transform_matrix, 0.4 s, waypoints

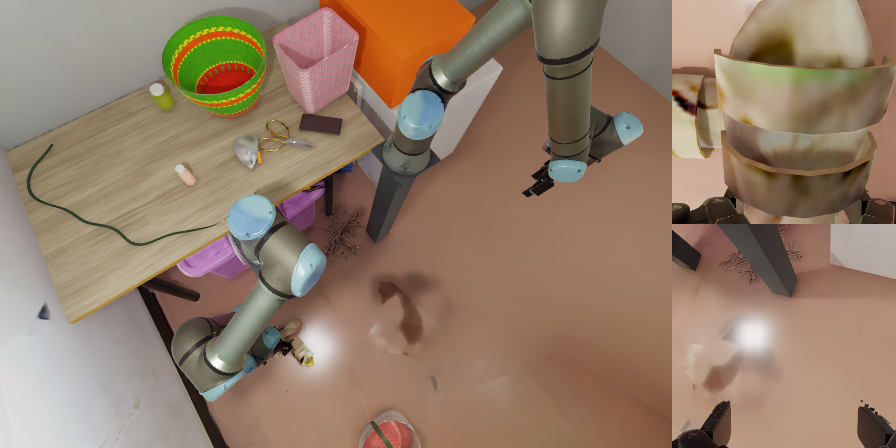R -307 -546 774, 11 26 -96, 32 -92 -22, 88. L -178 425 94, 10 -50 -86, 98 18 1, 68. Camera -349 259 1777, 28 -19 -94, -57 -82 0
right matrix: 0.942 0.317 0.109 -0.307 0.280 -0.923 0.264 -0.546 0.185 -0.218 -0.958 0.774; gripper: 0.088
left matrix: -0.148 0.984 0.095 -0.178 0.847 0.176 -0.502 0.425 -0.511 0.006 -0.859 0.094; gripper: 0.068

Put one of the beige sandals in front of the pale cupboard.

right matrix: 0.942 0.316 0.109 -0.307 0.279 -0.923 0.264 -0.546 0.184 -0.219 -0.958 0.774
left matrix: 0.175 0.926 0.334 -0.266 0.945 -0.064 -0.320 0.388 -0.275 0.371 -0.887 0.143; gripper: 0.028
